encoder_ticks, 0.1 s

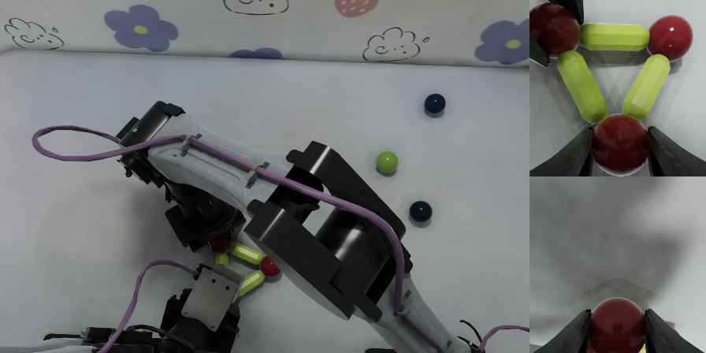R joints 56 134 103 -79 -10 18, 180 87 31, -34 -19 -92, 57 -82 -4, 34. L joints -91 51 9 -27 -33 -63, 91 75 30, 55 -30 -78, -40 -92 7, 34. Camera 48 1 721, 33 3 -94, 4 -100 -2
2684,3578,3223,1148,1935,2258,34,1015,2634,2156,1736,1669,1335,34

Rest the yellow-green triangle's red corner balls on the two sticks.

2676,3579,3231,1143,1936,2247,0,1015,2634,2156,1736,1669,1335,0
